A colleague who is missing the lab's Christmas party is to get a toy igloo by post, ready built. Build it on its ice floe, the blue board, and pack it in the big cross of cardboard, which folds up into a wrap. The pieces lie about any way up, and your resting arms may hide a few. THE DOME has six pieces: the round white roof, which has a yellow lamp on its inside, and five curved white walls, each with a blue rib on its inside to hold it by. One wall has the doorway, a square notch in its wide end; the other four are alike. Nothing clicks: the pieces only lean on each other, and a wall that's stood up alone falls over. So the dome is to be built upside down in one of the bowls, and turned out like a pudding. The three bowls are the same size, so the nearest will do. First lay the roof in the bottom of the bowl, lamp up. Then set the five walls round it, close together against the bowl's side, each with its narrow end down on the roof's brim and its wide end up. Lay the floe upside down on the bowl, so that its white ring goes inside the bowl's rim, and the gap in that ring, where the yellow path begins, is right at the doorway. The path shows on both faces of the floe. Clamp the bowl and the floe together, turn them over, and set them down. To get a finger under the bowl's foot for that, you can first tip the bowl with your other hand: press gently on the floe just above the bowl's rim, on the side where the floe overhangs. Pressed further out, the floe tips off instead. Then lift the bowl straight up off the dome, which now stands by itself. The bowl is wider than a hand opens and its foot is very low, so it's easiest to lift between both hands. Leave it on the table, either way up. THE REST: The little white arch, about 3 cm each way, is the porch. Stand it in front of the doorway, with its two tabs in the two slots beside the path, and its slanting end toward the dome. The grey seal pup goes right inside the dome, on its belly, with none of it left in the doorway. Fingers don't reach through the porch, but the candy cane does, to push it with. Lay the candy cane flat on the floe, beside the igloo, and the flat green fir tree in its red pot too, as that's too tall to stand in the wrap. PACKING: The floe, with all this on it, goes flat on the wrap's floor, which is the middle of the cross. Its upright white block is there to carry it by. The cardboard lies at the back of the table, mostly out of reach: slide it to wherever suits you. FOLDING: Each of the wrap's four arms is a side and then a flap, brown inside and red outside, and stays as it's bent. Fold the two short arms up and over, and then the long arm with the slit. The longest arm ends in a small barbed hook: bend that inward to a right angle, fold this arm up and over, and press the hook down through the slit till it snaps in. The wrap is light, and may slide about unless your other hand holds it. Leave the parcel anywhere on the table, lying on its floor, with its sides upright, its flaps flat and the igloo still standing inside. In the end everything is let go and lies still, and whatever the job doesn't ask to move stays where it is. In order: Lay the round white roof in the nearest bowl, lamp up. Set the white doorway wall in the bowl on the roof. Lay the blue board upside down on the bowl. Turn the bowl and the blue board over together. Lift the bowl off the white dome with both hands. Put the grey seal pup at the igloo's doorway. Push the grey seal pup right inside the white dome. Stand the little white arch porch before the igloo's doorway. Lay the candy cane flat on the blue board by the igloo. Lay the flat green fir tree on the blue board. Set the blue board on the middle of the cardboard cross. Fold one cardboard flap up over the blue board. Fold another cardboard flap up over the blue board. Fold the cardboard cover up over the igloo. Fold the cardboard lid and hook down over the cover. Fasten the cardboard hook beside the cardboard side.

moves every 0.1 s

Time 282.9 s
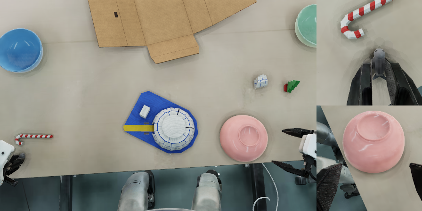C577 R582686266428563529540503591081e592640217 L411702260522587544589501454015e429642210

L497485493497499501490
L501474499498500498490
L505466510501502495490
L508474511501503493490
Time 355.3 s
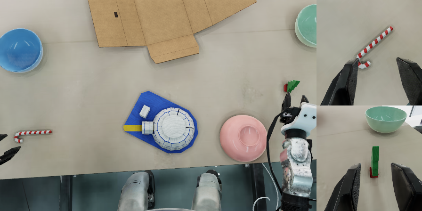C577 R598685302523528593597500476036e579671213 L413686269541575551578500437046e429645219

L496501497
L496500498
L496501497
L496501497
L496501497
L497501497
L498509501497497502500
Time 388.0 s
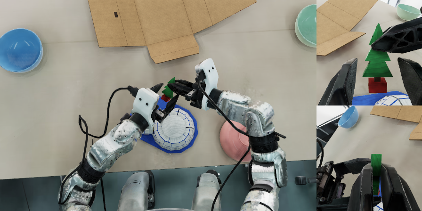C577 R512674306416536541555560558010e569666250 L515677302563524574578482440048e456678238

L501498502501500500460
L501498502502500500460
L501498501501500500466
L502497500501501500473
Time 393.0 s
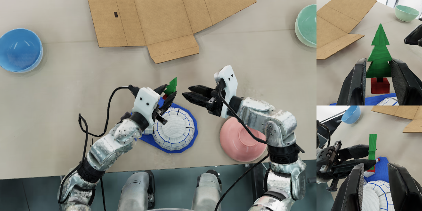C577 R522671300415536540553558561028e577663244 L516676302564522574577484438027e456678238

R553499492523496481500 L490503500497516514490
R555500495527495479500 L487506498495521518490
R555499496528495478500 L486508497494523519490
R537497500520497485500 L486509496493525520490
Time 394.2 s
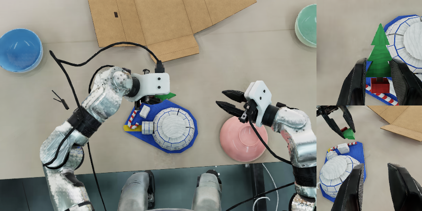C577 R543671296420540545555520581028e587656231 L509684298559581501498502400027e458646260

R509501504501503496500 L494524506501512520490
R509501504501504496500 L494521507501506512490
R509501504501504496500 L494518507501502506490
R508501504501503497500 L495510507
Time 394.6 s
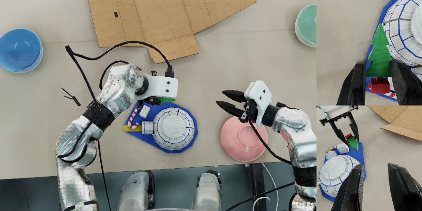C577 R543671296420540545555519581028e587656231 L508691298547588495488501401027e464646262

R508501504501503497500 L496504505
R508501504501503497500 L496500505
R508501504501503497500 L497499505
R508501504501503497500 L497499505
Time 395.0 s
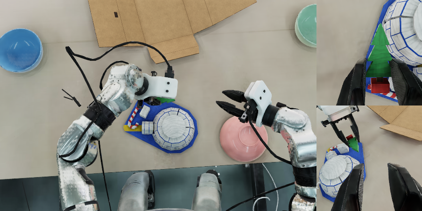C577 R543671296420540545555519581028e587656231 L508692298547588495487501401027e464647262

R508501504501503497500 L497499505501497500490
R507501503501503497500 L497499504
R505500502 L497499504
R503500501 L496499505500497500490
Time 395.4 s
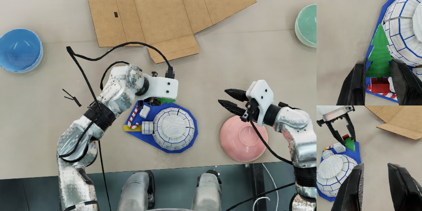C577 R544671297422541547557518580028e587656231 L508692298547588494486501401027e464647262

R502500500 L496499505500497500490
L496499505500497500490
L497499504
L497499504
L497499504
L497499504
L497499504
L497499504
L497499504
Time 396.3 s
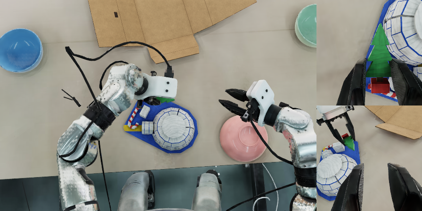C577 R545671297422542547558517580028e587656230 L508692298547588495488501401027e464647262

L497499504
L498499503
L498499503
L498499503
L498499503
L498499503
L498499503
L498505503
L498511503
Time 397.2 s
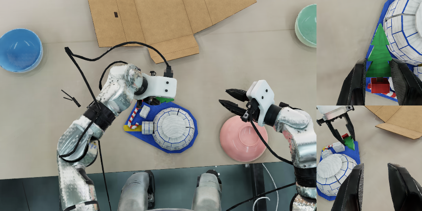C577 R545671297423542547558517580028e587656230 L507693298547588495488500401027e464647262

L498509503
L499508502
L499509502
L499510502
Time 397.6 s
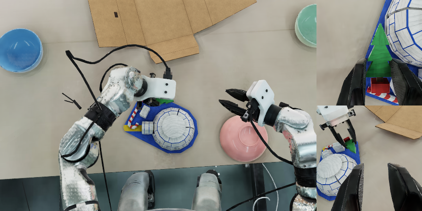C577 R545671297423542547558517580028e587656230 L507696298547588495488500401027e465649262

L499507502
L499506502
L499507502
L499506502
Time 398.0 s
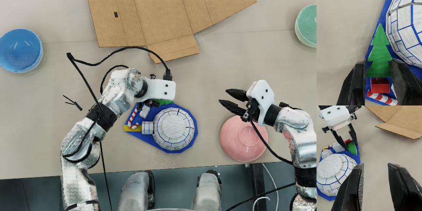C577 R545671297423542547558517580028e587656230 L507699298547588495488500401027e465650262

L499506502
L499506502
L499504502
L499502502
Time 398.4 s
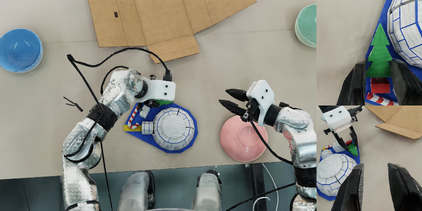C577 R545671297423542547558517580028e587656230 L507700298547588495489501401027e466651262

L499501502
L499501502
L499501501
hold
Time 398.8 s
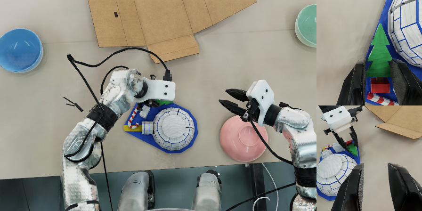C577 R545671297423542547558517580028e587656230 L507700299547588495488501401027e466651262

hold
L498500502
L498501502
L498501502
hold
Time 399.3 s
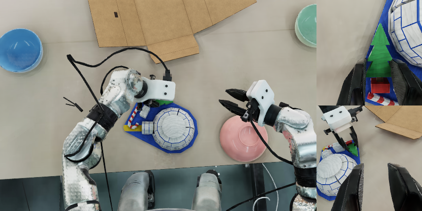C577 R545671297423542547558517580028e587656230 L507700299547588495489501401027e466651262

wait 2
L499502500
L499503499
L499503499
L499501499
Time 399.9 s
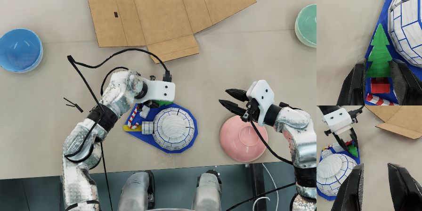C577 R545671297423542547558517580028e587656230 L507701298547588495489501401027e466652261

L499500500501500500514
L499500500501500501506
hold
L498500501
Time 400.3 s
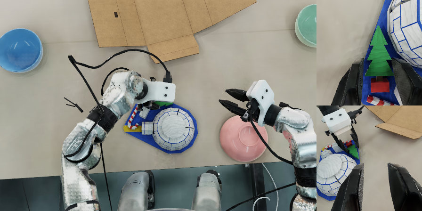C577 R545671297423542547558517580028e587656230 L507701298547588496488501401033e465652261

L498500501
L498500501
L498499501
L498499501
L498499501
L499499502
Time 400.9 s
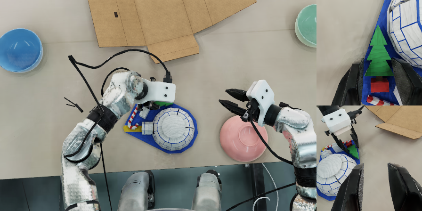C577 R545671297423542547558517580028e587656230 L507701298546588496488501401033e465652261

L499499502
L498500502
L499499501
hold
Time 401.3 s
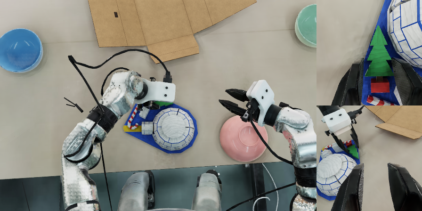C577 R545671297423542547558517580028e587656230 L507702298546588496488501401033e465652261

hold
L498499501
L499499501
hold
hold
hold
L499499502
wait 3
L499493501
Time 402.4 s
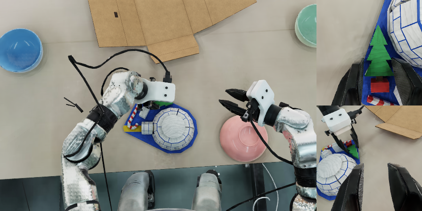C577 R545671297423542547558517580028e587656230 L507702298546589496488501401033e465652261

L499486501
L498478501500499498500
L497474500500498496500
L505475499501492486500
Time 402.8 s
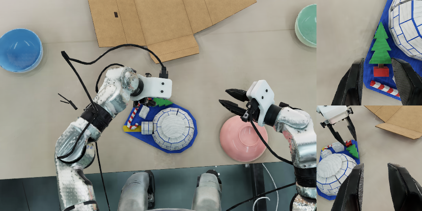C577 R545671297423542547558517580028e587656230 L505695300547588499492503400033e462649261

L513479498503488478500
L518482498504482473500
L518482499504479472500
L514481499503477474500
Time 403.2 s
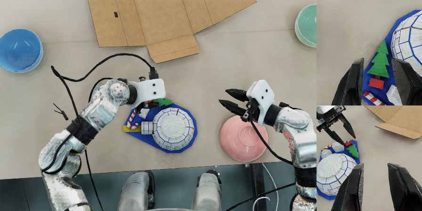C577 R545671297423542547558517580028e587656230 L508692299566574514513507401033e454653256

L510481500502476476500
L504482500500475480500
L500483499499475482500
L496486498498475487500e494523481
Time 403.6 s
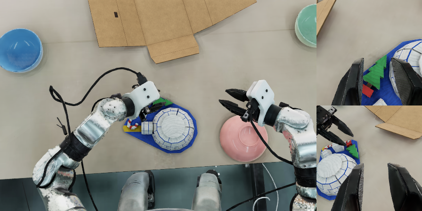C577 R545671297423542547558517580028e587656230 L509688299573556540547501412033e448662248

L493488497497476489500e498523482
L490490496497478493495
L487492493496479495495
L487496490496481498500
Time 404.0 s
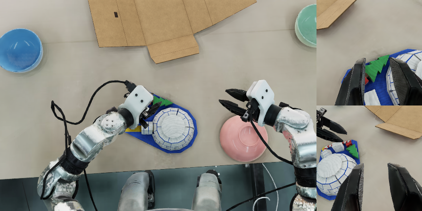C577 R545671297423542547558517580028e587656230 L506687298563553557570494429029e448669242

L487498489496483500500
L487500488496486502500
L486501487496488503500
L487503487497490503500
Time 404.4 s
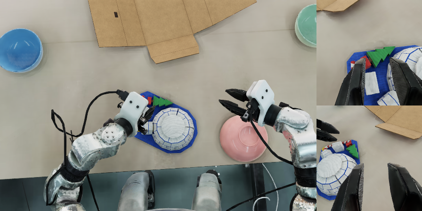C577 R545671297423542547558517580028e587656230 L501687295550557565582494443029e450673239

L489503487497491504500
L491503488498493504500
L493503488498495504500
L493504490499496503500
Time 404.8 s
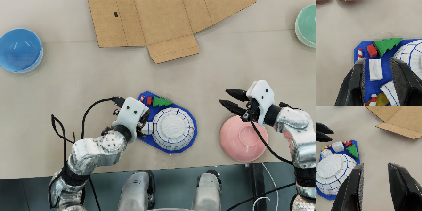C577 R545671297423542547558517580028e587656230 L497687292540561569588498452029e451675238

L495504490499497503500e492497495
L495504490499497503500e491496496
L497504489498498503500
L501503491
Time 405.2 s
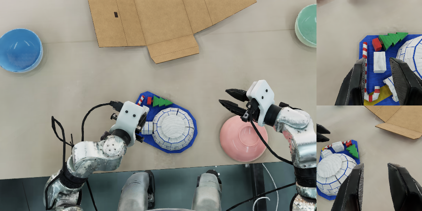C577 R545671297423542547558517580028e587656230 L495688291534562570590502456029e449674237

L501503494
L501503495
L501503495
L501503496
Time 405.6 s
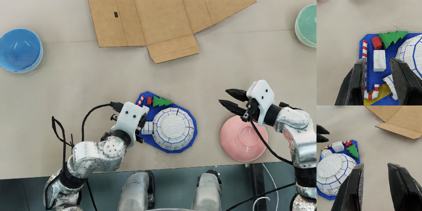C577 R545671297423542547558517580028e587656230 L495688290533563570590502456029e449674237

L501503496
L501503496
L501503496
L501503496
L501502496
L501502497
L501502497
L501502497
L501502497
L501502497
L501502497
L501502497
L500502497
L500502497
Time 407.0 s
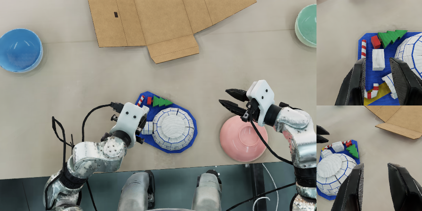C577 R545671297423542547558517580028e587656230 L495688290534563570590502455029e449674237

L501502498
L501501498
L501501498
L501501498
L501501498
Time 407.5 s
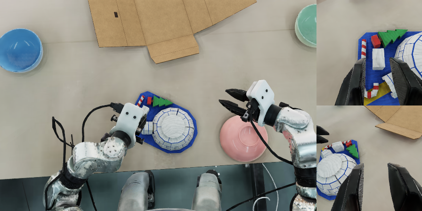C577 R545671297423542547558517580028e587656230 L495688290533563570590502456029e449674237

L501501498
L503509501496501501500
L505516503493501502500
L504515504494500503500
L503514504495500503500
